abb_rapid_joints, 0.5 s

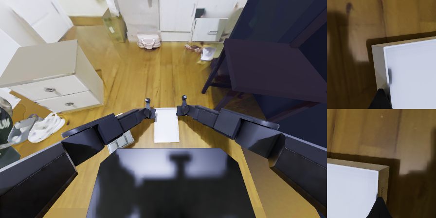R joints -35 15 73 -48 -81 -11 21, 593 -84 76, 40 36 -84, 14 -93 -34, 0. L joints 31 -16 -68 48 75 10 -23, 576 98 62, 38 -35 -85, -14 -94 32, 0. Torso joints 330. Base. Camera 217 26 761, 50 0 -86, 0 -100 0
T_ROB_R: MoveAbsJ [-35.2,15.4,72.9,-47.8,-80.6,-11.0,21.0], vmax, fine, tool0;
T_ROB_R: g_MoveTo 0.0;
T_ROB_L: MoveAbsJ [31.4,-16.2,-67.5,48.4,74.9,10.1,-23.2], vmax, fine, tool0;
T_ROB_L: g_MoveTo 0.0;
Set_torso [329.8];
Set_base [0.0,0.0,0.0];

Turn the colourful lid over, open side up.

T_ROB_R: MoveAbsJ [-33.9,11.0,73.9,-37.3,-79.9,-4.5,17.7], vmax, fine, tool0;
T_ROB_L: MoveAbsJ [31.3,-12.0,-68.3,37.8,74.0,3.2,-18.9], vmax, fine, tool0;
Set_base [-0.1,0.0,0.0];
